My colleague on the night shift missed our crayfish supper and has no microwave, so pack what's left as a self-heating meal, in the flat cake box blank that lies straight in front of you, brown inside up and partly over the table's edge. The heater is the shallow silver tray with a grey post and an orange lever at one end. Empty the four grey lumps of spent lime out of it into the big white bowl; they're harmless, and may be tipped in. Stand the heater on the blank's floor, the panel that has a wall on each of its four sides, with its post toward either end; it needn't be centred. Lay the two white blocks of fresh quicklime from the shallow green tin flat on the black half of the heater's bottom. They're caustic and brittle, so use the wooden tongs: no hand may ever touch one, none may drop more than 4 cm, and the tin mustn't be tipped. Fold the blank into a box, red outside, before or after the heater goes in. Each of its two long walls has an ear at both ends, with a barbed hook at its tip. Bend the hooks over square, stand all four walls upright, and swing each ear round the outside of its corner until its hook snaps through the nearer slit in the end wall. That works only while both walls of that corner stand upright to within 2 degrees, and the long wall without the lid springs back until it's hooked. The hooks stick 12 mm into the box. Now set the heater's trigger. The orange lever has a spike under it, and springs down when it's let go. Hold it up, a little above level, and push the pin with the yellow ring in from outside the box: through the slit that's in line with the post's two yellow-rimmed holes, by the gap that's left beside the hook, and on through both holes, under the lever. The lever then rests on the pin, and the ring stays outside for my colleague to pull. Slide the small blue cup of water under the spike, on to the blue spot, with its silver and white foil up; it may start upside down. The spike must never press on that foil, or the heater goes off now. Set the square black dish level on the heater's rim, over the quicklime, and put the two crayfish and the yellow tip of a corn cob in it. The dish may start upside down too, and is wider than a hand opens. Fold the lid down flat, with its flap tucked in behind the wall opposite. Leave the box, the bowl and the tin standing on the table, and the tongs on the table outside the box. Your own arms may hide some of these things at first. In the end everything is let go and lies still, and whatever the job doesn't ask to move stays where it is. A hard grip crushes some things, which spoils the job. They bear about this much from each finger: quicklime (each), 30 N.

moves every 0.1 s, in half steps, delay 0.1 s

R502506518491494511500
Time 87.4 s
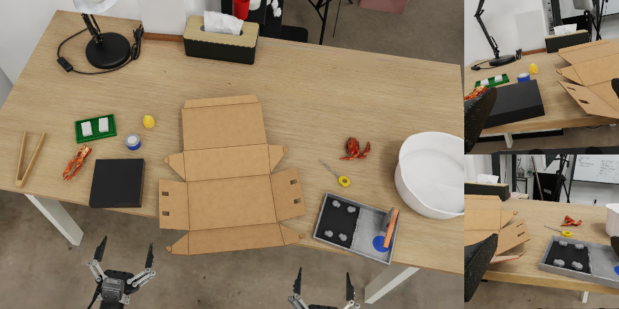C561 R555729305513502599599491487101e539730141 L445732323512503599599508488100e422730158

R507512535482486520500
R512500547483484522460e593534551
R514498547483484522460e606532557
R510502547480484521460
R512504547481484523460
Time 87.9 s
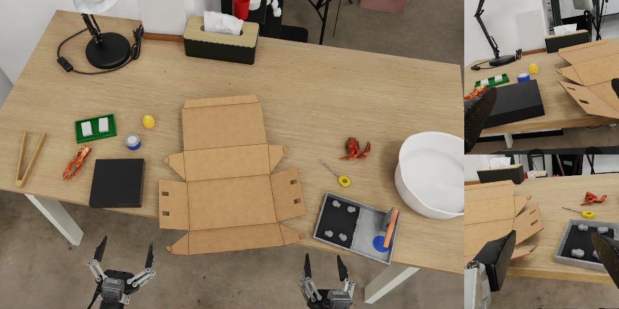C561 R556734314498520598599510500067e554736151 L445732323512503599599508488100e422730158

R514506549481484523469e576522577
R518508548481486523481e589512577
R518510548480486521493
R516510548481486523500
R516508548481486523500e640452569
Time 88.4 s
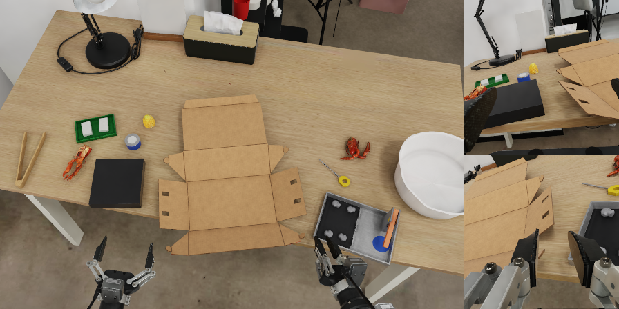C561 R557737326477535591593534511030e571740170 L445732323512503599599508488100e422730158

R518518546478484521500e650430565
R516522546477484521500
R516522548477486523500
R514518549479486523500e595420577
R516520546478484521500e589410579
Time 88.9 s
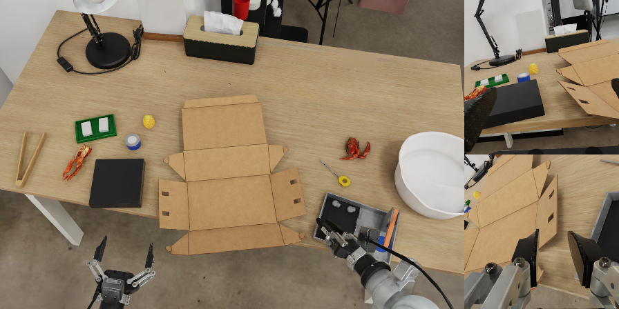C561 R559740337455543578580558515030e600725188 L445732323512503599599508488100e422730158

R518522546478484521500
R516522548477486523500
R514524549477486523500e553394600
R516522548478486521500e543382611
R514524545478486519500
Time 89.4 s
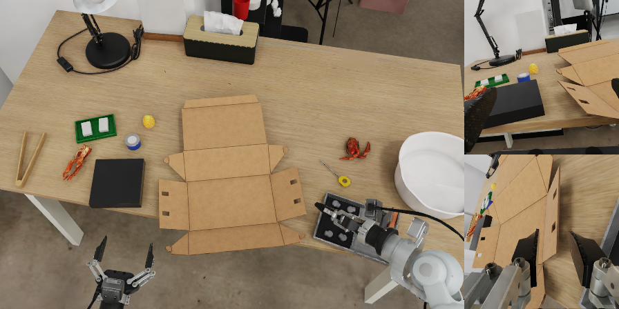C561 R558744348433543561562577513030e616703210 L445732323512503599599508488100e422730158

R509522541480488517500e507394616
R510518533483490512500e497412599
R505516526489494505500e491442572
R504514518494498501500
R493510509496498502500
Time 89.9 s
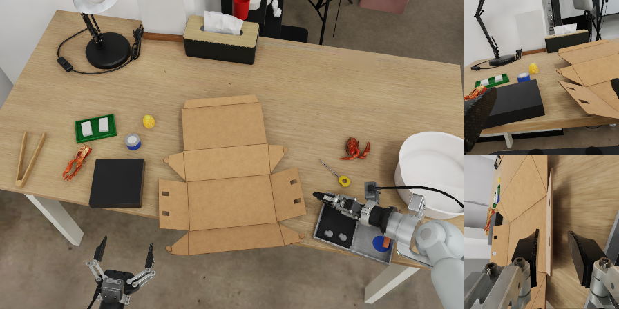C561 R558747356423541549551586508030e618684232 L445732323512503599599508488100e422730158

R489508507497498504500e492484529
R489506507497498504500
R493508507496496502500
R493506507
R497504506
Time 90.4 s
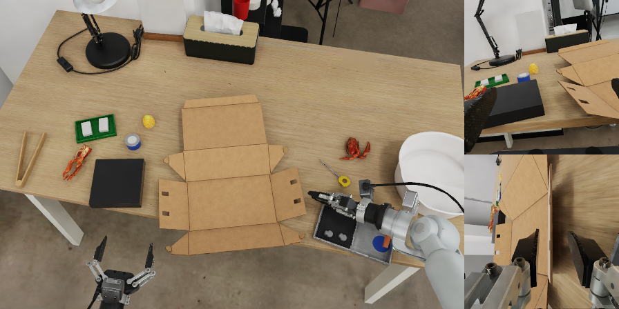C561 R555749357421539546547588507030e616682238 L445732323512503599599508488100e422730158

Re497492508
Re499490506
hold
hold
hold
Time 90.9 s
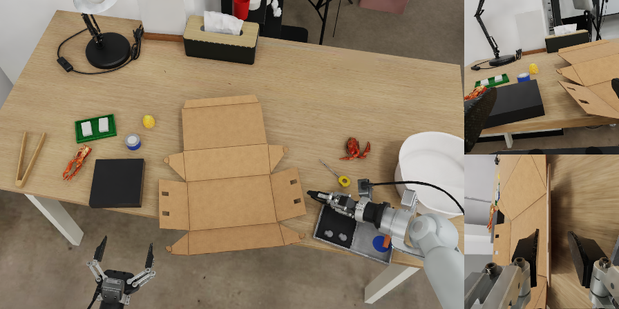C561 R555750357421540546548588506030e615680240 L445732323512503599599508488100e422730158

hold
R487504508
R475508511498500502500
R471512510
R485508506e492486519
R491506507e492482519
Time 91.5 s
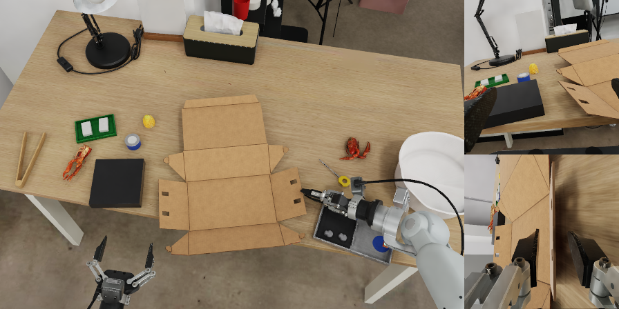C561 R550751359420539546546589506030e613681242 L445732323512503599599508488100e422730158

R491510505
R489510505
R489508505
R489510505e492488517
R489510505e490484519
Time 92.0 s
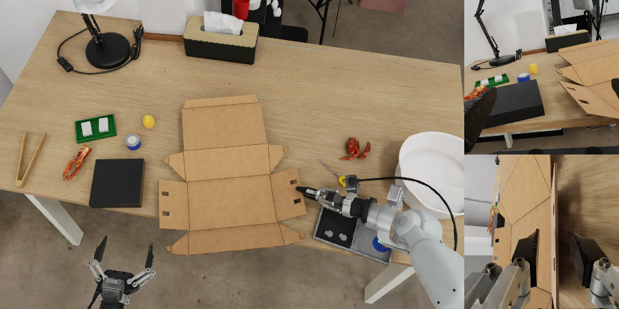C561 R548752361420539546546588506030e612679246 L445732323512503599599508488100e422730158

R492508503
R500504500500500498470
R502502500500500498470
R502502498500500500480
hold
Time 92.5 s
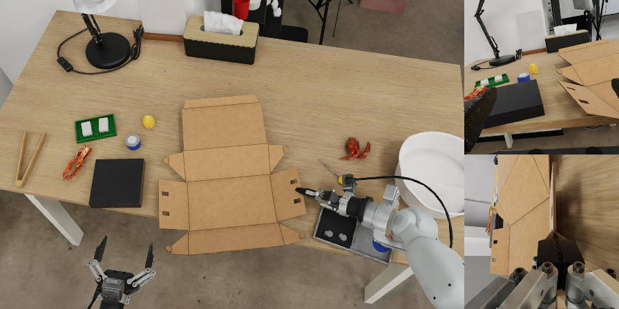C561 R546753362420539546547588506002e611678248 L445732323512503599599508488100e422730158

hold
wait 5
R487500512500510500498 L501508510489504489500
R477502521500522500498 L503514520477508477500
R477502509500514500498 L501504526478510473500e441520544
R485502496 L499502526479510475500e426518550
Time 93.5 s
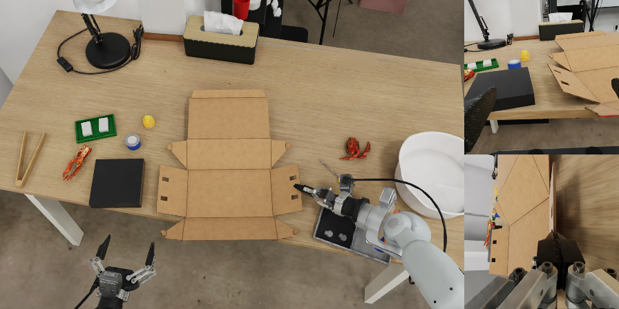C561 R545753365425539553547588502002e612677247 L445735325516513598599494484100e420733161

L501510526477512477460
Re497486508 L501504526477510475460
Re495484511 L500506528477510475460e457522560
L498506529479510475460e444516564
L496514529477510477470
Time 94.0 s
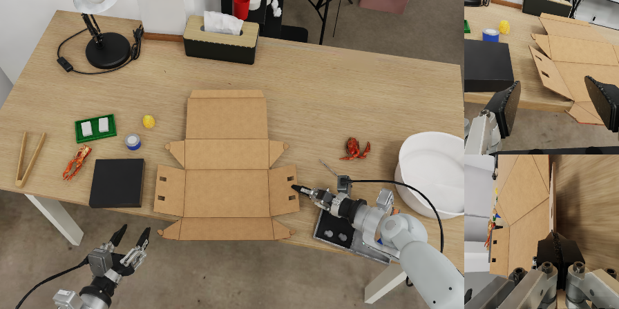C561 R544753365425539554547588502002e612676247 L447738330532529590591465479054e408738175

L496514529475510475482
L494510531475508475494e444504570
L492510531477508475500e398476568
L495518527475510477500
Re495484511 L495524527473510477500
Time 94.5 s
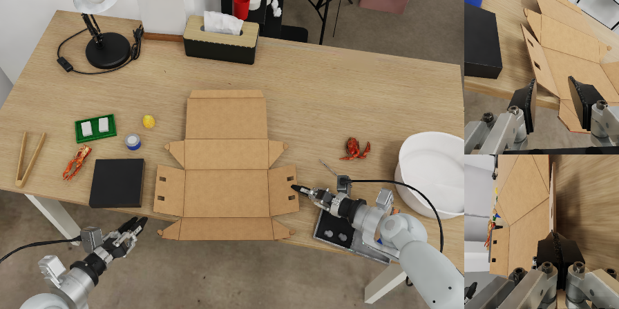C561 R544753365425539553547588502002e611675247 L448741336549539578577439482030e394738191

Re495484511 L498520529475510475500e416458565
L496522529475510475500e420452565
L492518519484506488500
L492516517487504490500
L504512514484506484500e461468539
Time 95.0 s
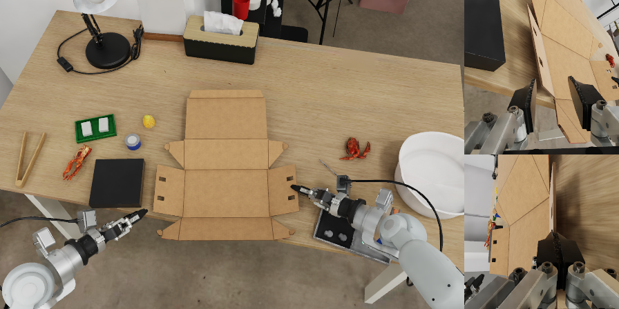C561 R543753365425539553547588502002e611674248 L449745341563541565562422490030e377730205

L496514519484506486500e451456543
L495512511491504493500
L497512508491502493500
Re495488509 L503508510488504487500e468464532
Re495488509 L498510514486506488500e459452542
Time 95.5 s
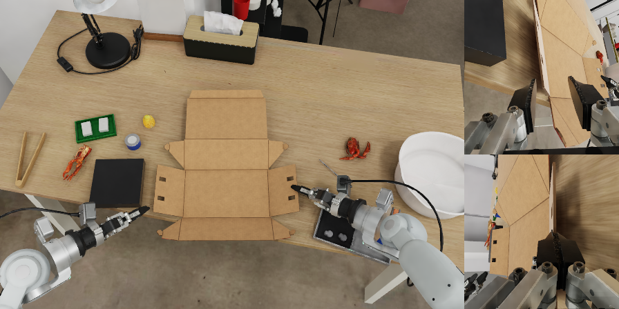C561 R544753365425539553547588502002e611673249 L450746343571540558552414496030e371724212

L494514513487506490500
L499510508491502493500
L499504506e491488511
Le491486505
hold
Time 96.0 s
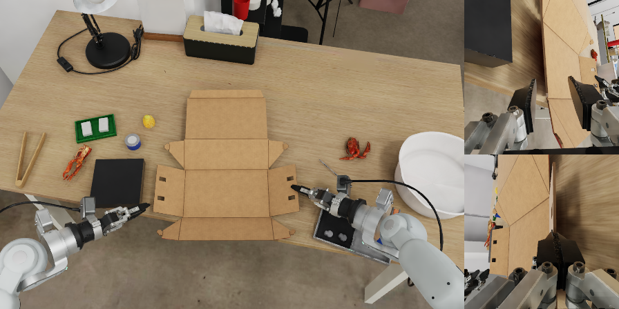C561 R544753365425539553547588502002e610672249 L449748345575540553546411502030e366718218

hold
hold
hold
L511510507
L520520514
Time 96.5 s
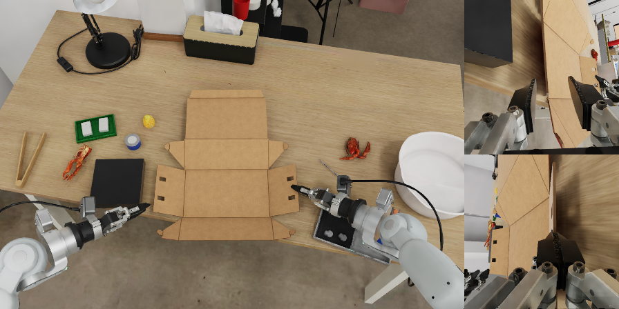C561 R544753365425539553547588502002e610672250 L449748346575540553546411501030e365717218

L524522513e491486523
L520516512e481470527
L515514508
L515512506
L513508508e486476520
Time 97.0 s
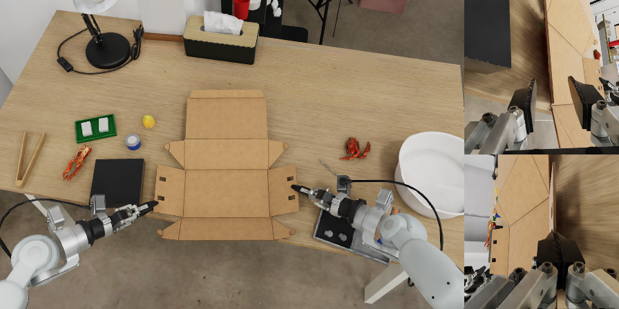C561 R544753365425539553547588502002e610672250 L454752348575539553546411501030e365716223

L511508509e481468525
L509510505
L511508505
L506504503500500500470e493488511
L502502502500500500470e491484507
